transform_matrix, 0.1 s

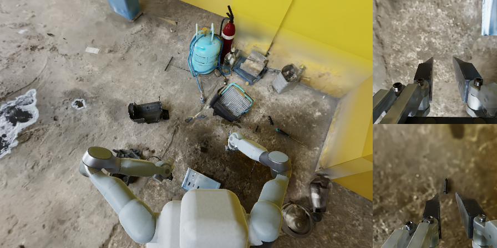R 485 -249 39, 0 0 -100, 6 -100 0, 21. L 258 197 173, 0 1 -100, -44 -90 -1, 23. Camera 53 53 1548, 40 2 -92, 2 -100 -1
right matrix: 0.998 0.061 -0.001 0.485 0.061 -0.998 -0.001 -0.249 -0.001 0.000 -1.000 0.039; gripper: 0.021
left matrix: 0.900 -0.436 -0.001 0.258 -0.436 -0.900 0.007 0.197 -0.004 -0.006 -1.000 0.173; gripper: 0.023

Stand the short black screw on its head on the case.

right matrix: 0.999 0.046 0.000 0.486 0.046 -0.999 0.000 -0.249 0.000 0.000 -1.000 0.037; gripper: 0.022
left matrix: 0.900 -0.437 0.000 0.258 -0.437 -0.899 0.007 0.198 -0.003 -0.006 -1.000 0.173
